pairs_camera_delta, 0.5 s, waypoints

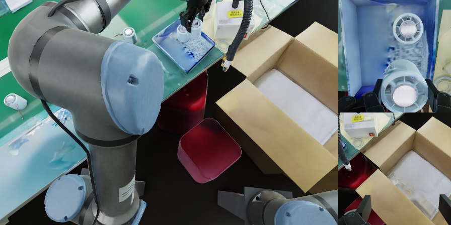R 422 -146 387, 11 -15 98, 99 8 -10, 87. L 101 -345 766, 6 34 94, 75 -64 19, 57. Camera 763, -6 -34 -94

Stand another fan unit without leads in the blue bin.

R: grip=+1 | L: position x=+22 y=+9 z=+26 rotation rx=+0.1 ry=+0.1 rz=-0.2 grip=-40
